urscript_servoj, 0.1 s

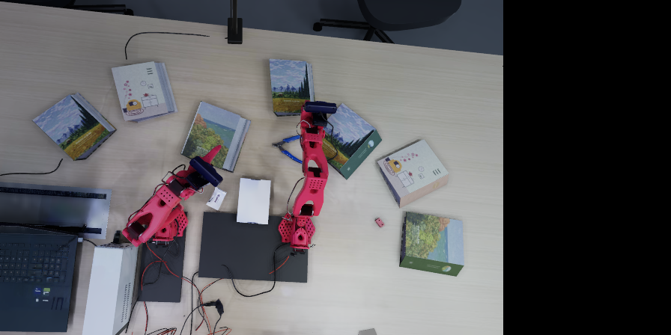R joints 1 39 -11 8 7, 372 -204 51, 80 -4 -60, -60 -9 -80, 8. L joints 39 -58 55 51 9, 150 69 114, 52 -40 -75, -65 39 -66, 69. Camera -3 -5 945, 17 -4 -98, 6 -100 5
servoj([0.0141, 0.6893, -0.1987, 0.1443, 0.1252]) # right
rq_move(237) # right
servoj([0.6881, -1.0063, 0.9564, 0.8906, 0.1564]) # left
rq_move(103) # left

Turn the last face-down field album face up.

servoj([0.0217, 0.6595, -0.1921, 0.1696, 0.1260]) # right
rq_move(246) # right
rq_move(102) # left
